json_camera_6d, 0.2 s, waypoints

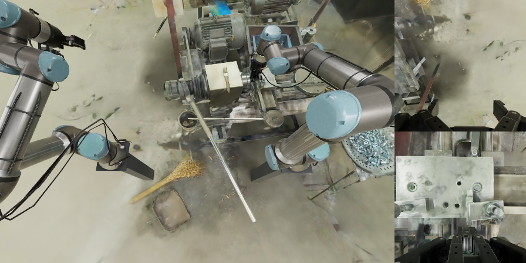R 309 -294 1085, 2 35 94, 15 92 -35, 14. L -521 -357 824, 2 -13 99, -100 -3 2, 88. Camera 1846, -2 -34 -94
{"right": {"position": [0.309, -0.294, 1.085], "rotation": [0.988, -0.147, 0.037, 0.151, 0.925, -0.350], "gripper": 0.014}, "left": {"position": [-0.521, -0.357, 0.824], "rotation": [-0.025, 0.991, 0.128, -1.000, -0.027, 0.016], "gripper": 0.088}}

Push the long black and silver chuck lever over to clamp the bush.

{"right": {"position": [0.305, -0.294, 1.084], "rotation": [0.988, -0.146, 0.038, 0.151, 0.924, -0.351], "gripper": 0.000}, "left": {"position": [-0.521, -0.357, 0.824], "rotation": [-0.025, 0.991, 0.128, -1.000, -0.027, 0.016], "gripper": 0.088}}
